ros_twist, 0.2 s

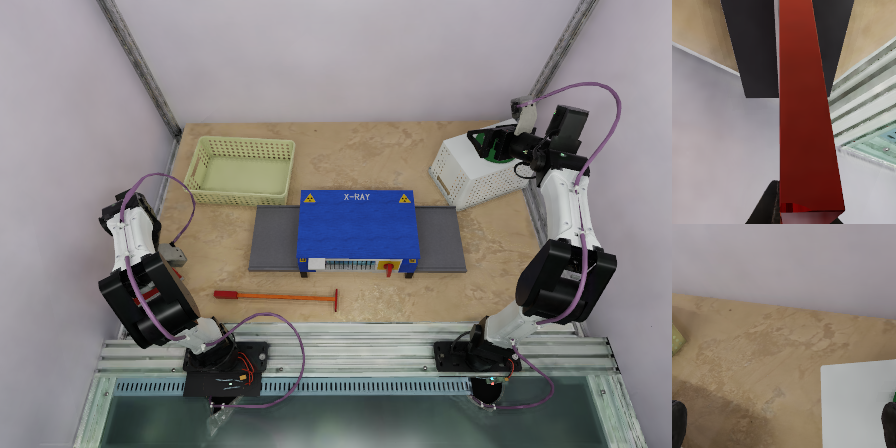R 459 -323 292, 78 50 -39, 41 -87 -28, 88. L 152 506 122, -31 41 -86, -79 -61 -1, 5. Camera -166 25 949, 50 1 -87, 0 -100 -1

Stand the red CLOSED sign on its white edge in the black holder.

right_twist: {linear: {x: 0.000, y: 0.000, z: 0.000}, angular: {x: 0.00, y: 0.00, z: 0.00}}
right_gripper: {position: 0.088}
left_twist: {linear: {x: -0.004, y: -0.005, z: -0.029}, angular: {x: 0.00, y: 0.04, z: 0.00}}
left_gripper: {position: 0.000}
